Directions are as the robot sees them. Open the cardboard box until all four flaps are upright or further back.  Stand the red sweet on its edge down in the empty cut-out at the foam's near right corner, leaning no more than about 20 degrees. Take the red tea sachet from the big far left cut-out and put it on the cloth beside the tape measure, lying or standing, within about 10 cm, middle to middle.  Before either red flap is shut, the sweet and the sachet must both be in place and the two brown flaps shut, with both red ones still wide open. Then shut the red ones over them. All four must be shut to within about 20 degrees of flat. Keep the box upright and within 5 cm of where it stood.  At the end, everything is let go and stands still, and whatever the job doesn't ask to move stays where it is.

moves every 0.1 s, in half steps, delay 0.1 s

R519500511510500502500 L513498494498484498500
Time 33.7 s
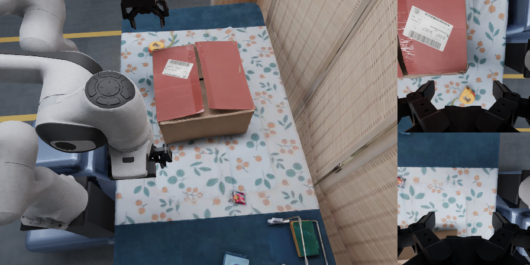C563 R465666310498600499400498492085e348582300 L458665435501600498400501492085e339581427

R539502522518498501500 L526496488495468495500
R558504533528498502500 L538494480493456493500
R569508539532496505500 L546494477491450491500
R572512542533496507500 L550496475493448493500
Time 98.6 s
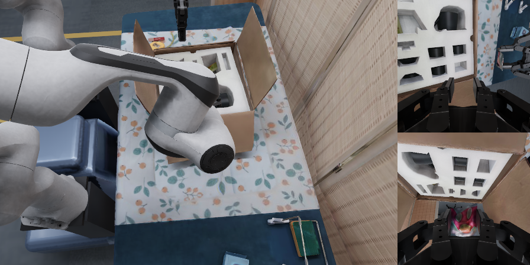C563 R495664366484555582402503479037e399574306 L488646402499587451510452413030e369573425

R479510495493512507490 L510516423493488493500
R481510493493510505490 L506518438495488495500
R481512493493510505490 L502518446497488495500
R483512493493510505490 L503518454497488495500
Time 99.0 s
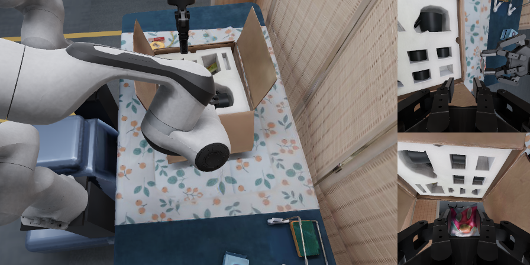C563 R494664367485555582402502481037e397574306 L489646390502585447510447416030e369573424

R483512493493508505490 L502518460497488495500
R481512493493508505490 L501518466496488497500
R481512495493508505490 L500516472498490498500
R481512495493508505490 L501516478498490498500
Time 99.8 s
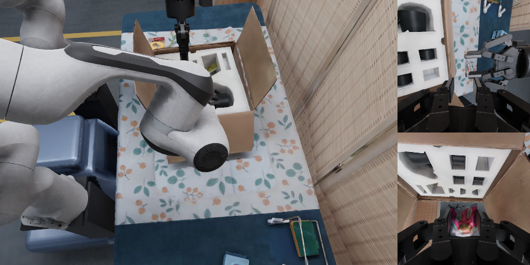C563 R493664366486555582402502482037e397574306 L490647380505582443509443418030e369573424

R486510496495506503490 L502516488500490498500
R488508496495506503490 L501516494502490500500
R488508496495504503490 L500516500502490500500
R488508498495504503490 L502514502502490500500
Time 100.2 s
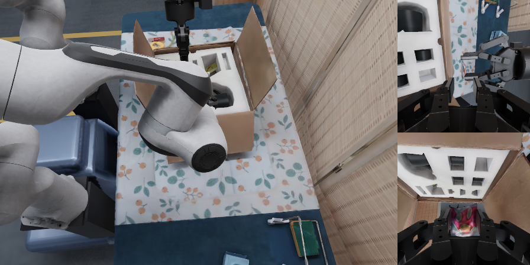C563 R493665366486556582402501482037e396574306 L490647378506581442509442419030e369573424

R488508498495504503490 L502514502502490500500
R488508498495504503490 L501514504502490500500
R488508496495504503490 L501514504502490500500
R488508496495504503490 L501514504502490500500
R488506496495504503490 L501514504502490500500
R490504496495504503490 L501514504502490500500
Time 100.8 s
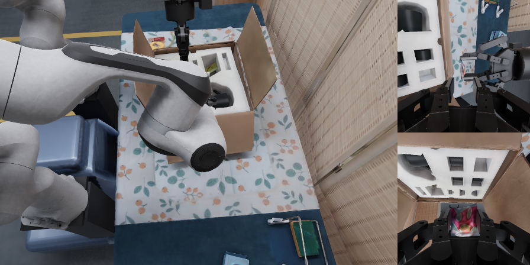C563 R492665366486556582402501483037e396574306 L490648378506581442510442419030e369573424

R492504497 L500512502502492500500
R492504497 L498508502
R492506497 L496502501
R493506495 L497498504
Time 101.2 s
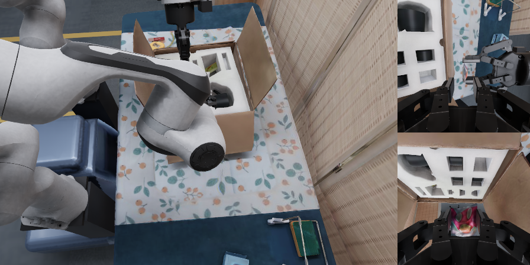C563 R492665366486556582401501483037e395574306 L490650378507582443513443419030e369573424

R493506495 L497496504
R493504495 L497496504
R493504495 L497496504
R495502495 L497496504
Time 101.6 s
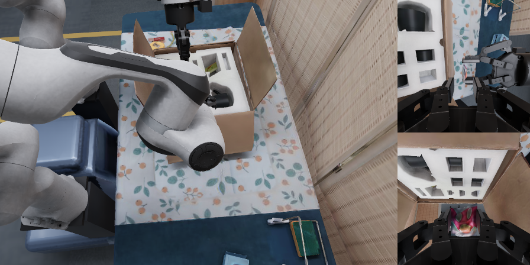C563 R492665366487556582401500484037e395574306 L490649378508582443513443419030e368573424

R495502495 L497498504
R497502495
R497502495
R497504495
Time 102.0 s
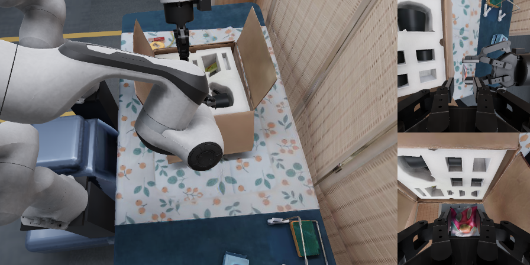C563 R492665366487556581401500484037e394574306 L490649378508582443513442419030e368573424

R497504495
R497504495
R497502495
R497502495
R497502495 L502516490
R496502497 L503528480
R496502497 L504536472
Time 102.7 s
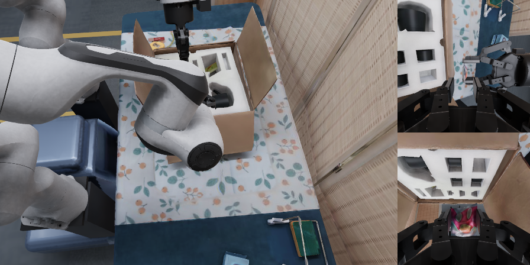C563 R492665366487557581401500484037e394574306 L490650378509582443513443419030e368573424

R496502497 L505538468
R498502498 L509532471
R499502496 L510528475
R499502496 L512522478
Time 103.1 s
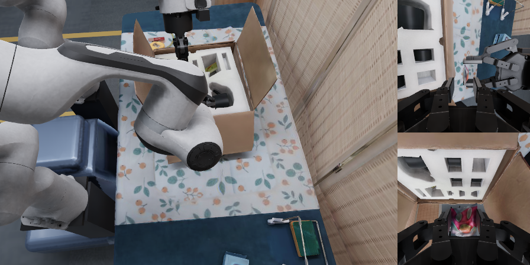C563 R492665366487557581401499485037e394574306 L490655375508583444513444418030e369573424

R499502496 L511520479
R498502498 L509520479
L509520479
L509520481
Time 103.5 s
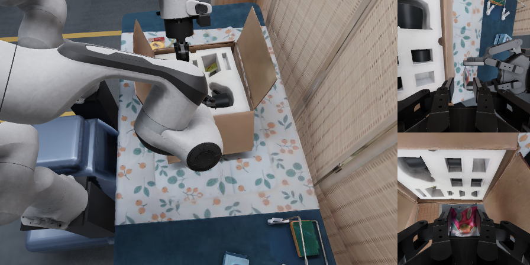C563 R492665366487557581401499485037e394573306 L490657373508583444513444418030e370573424

L509516483498502500470
L508510487498502500470
L508506489498502500474
L508504489496502499483
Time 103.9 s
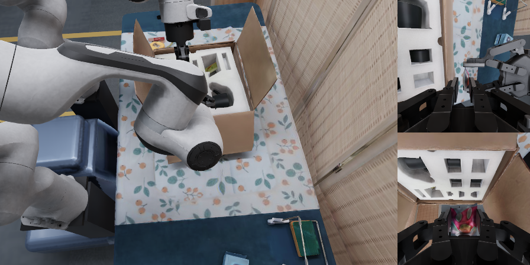C563 R491666366487557581401499484037e394573306 L490658372508583444513444418009e371573424

L507504491498502500491
L509504491
L509504493
L509504493
L509504493
L509504493
L509504493
L509504493
L509504495
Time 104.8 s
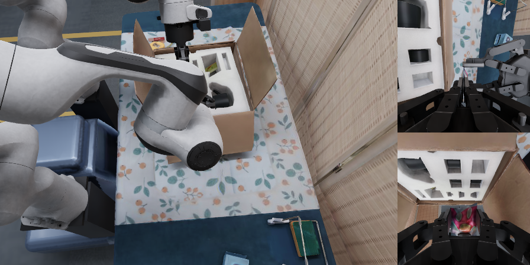C563 R491666366487557581401499484037e394573306 L490659372508583444513444419002e371573424

L509502495
R499498504 L507502497
R499496506 L506500499
R499496506 L506500499
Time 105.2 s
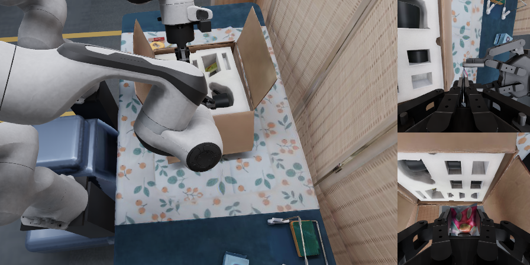C563 R492666365487558581401499485037e394573306 L490659371508582444513443419002e372573424

R499496506 L506500499
R499496506 L506500499
R499496506 L506500499
R497496506 L506500499
R497496506 L504500499
R497496506
R497496506
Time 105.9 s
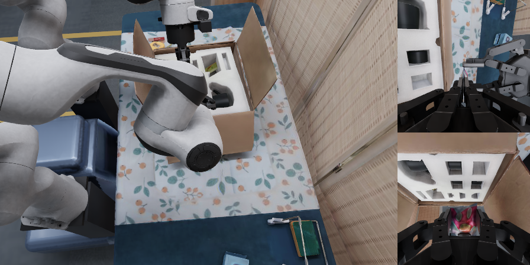C563 R492666365488558581401500485037e394573306 L491659371508582444512443419002e372573423

R497496506 L503494505
R497496506 L503490507
R497496506 L502484510
R495496505 L500480514
R495498505 L500480514
R495500505 L500482514
R493500503 L498484512
R493502503 L498484512
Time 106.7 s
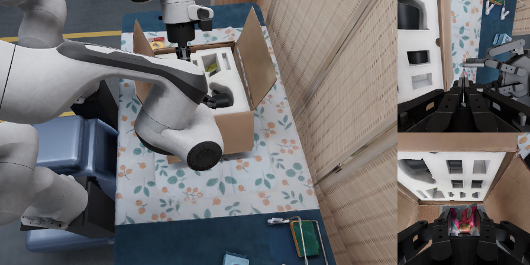C563 R492665365488558581401499485037e394573306 L491658371508582444513443419002e372573423

R493502503 L498484512
R493502503 L498484512
R493502503 L498484512
R493502503 L498484512
R493502503 L498480514
R496502501 L498476516
R496504501 L499474518
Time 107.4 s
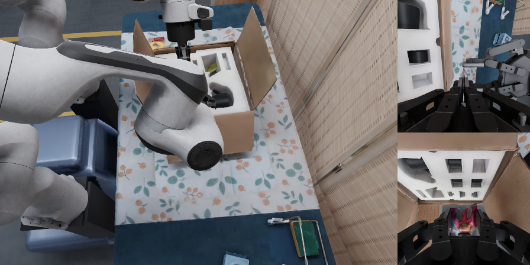C563 R492665366487557581401499485037e394573306 L491658372508582443513443419002e372573423

R496506497 L499472520
R497510495 L499474518
R497512493 L500478514
R497514491 L498480514
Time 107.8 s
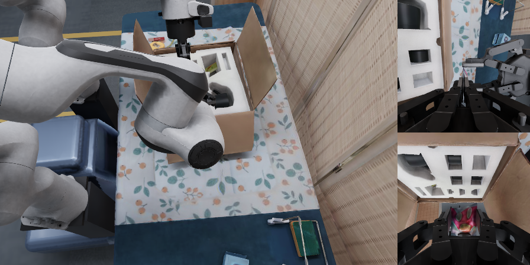C563 R492664367487556581401499485037e394573306 L491657373508582443513442419002e371573423

R495516491 L498480512
R495516491 L498480512
R497516491 L498480512
R497516491 L498480512
R497516491 L500482512
R498516490 L498482512
R496520487 L499486508
R496522485 L499488506
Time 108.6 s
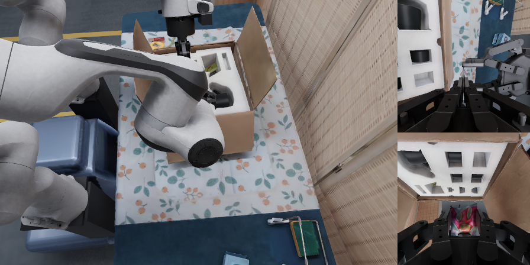C563 R492663368487556582401499484037e394573306 L491655374508582443513443419002e371573424

R497524483 L499490506
R497526483 L499492506
R497526483 L499492506
R498526484496500499525 L501492506
R498526484496500499525 L501492504
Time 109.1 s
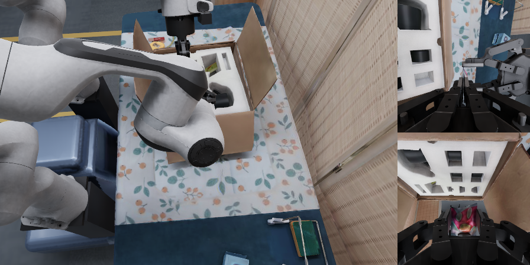C563 R492662368486556582401499484037e393573306 L490655374508582443512443419002e371573424

R498526484496500499525 L501492504
R499526482496500497519 L499496504
R501524482496500497511 L494504501
R505520483 L488512500
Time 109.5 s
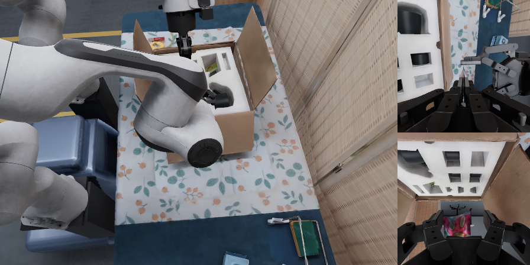C563 R491663368486555582401498484061e393573306 L492652375509582443512442419002e370573424

R509518483 L488514498
R509516483 L490514498
R509516483 L490514498
R509514483497502495500 L490514498
R509514483497502495500 L490514498
R511514483497502495500 L490514498
R511514483497502495500 L490514498
R511514483497502495500 L490512498
R511512483497502495500 L492512499
R517500456497502495500 L492508497
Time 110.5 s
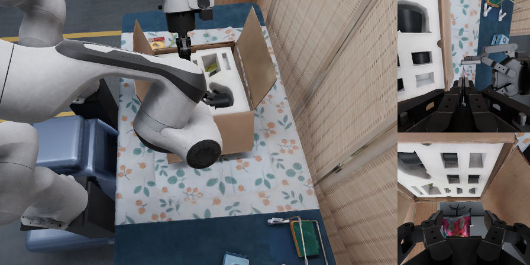C563 R490664368485555582401498484062e394573305 L491653375508582443512443419002e370573424

R521488428497502495500 L494506497
R525474407 L496504497
R522472420 L496504497
R534480422499500496487 L490512498506504499499
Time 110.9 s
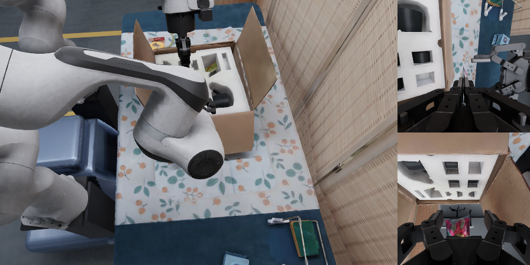C563 R491664360486556581401498484062e394573305 L491654375508582443512443419002e370573424

R542492424499500496487 L486520502510510498499
R553502417499498496490 L482528501514516498499
R549506435 L484522498512514498499
R555520434500498498488 L482524497513518496499
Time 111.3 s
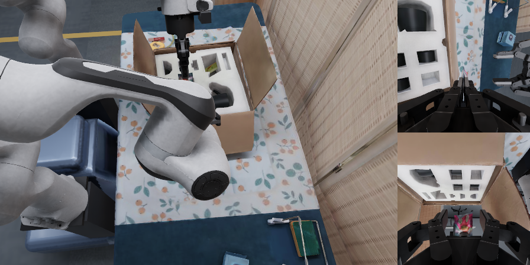C563 R496662348487557581401499485050e396574303 L489656376506585448508448415002e370573424

R559530430500498500488 L484526498515520496499
R565538423500498500490 L482532497517522497499
R555530436 L486526496513518496499
R556540440500498498488 L487528494513518496499
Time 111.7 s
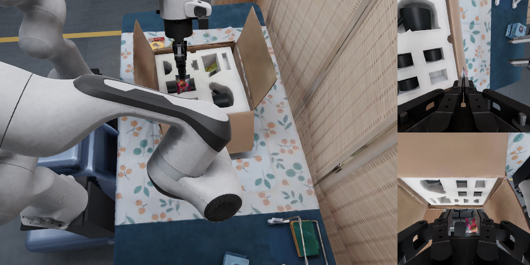C563 R501665341488557581401499486037e402575302 L488659377504589454501454411002e370573423

R558548442500498498488 L486530496515520496499
R560558438500496498490 L484534496517522497499
R550548449 L489526494513518496499
R550558453500496500487 L489528492513520496499
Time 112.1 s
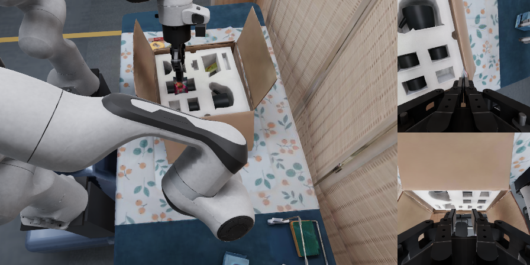C563 R507673333488556582401499486025e412578300 L485662378501592462493462408002e371573423

R549568457500498498487 L491530495513520496499
R551578457500498498490 L489534494515522494499
R544562464 L491528491511518496499
R545570471498500498488 L493530491513520496499
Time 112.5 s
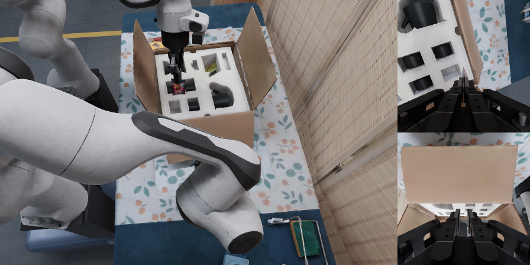C563 R511683329486556582401498485012e421582299 L483666379498595468485469406002e371573422

R546576477499500496488 L493532491515520494499
R548588479499500496488 L493536491517522493499
R543570482 L496530487511518494499
R544576489 L498530488511520494499
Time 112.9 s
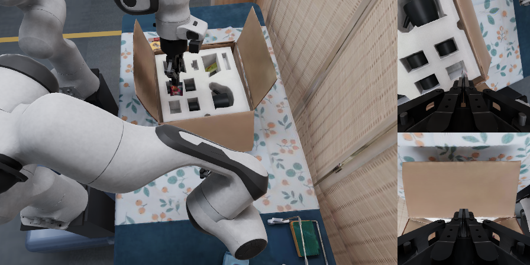C563 R513692328485556582401497483001e428586298 L482669379497597476478476406002e372573422

R545582495501504494500 L498532488513520492499
R546592501501506494500 L498536490515522492499
R542572502501506494499 L500530486511518492499
R539578508501504494499 L500532484511520492499
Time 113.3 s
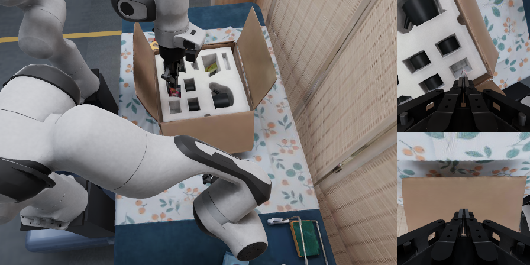C563 R515705328484556581401497483001e436591298 L480673379496599484469484406002e373573421

R539580512501504494499 L500534486511520492499
R538584514501506494499 L500536486513522492499
R535572511501506494499 L500532486509518493499
R532568513501504494499 L500530484509518493499
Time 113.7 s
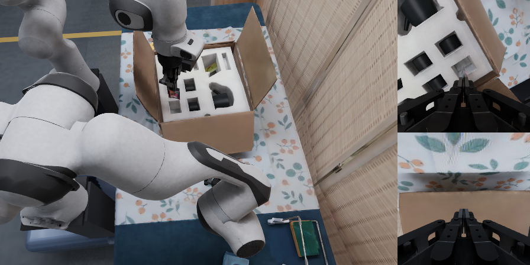C563 R516714330484555582401497483001e441596298 L479676379497600491462490408002e374573420

R533558511501504494499 L502526484507516493499
R533552511499504494499 L502524484507516493499
R531546511499506494499 L502522484505514495499
R529540509499506494499 L502520484503512494499
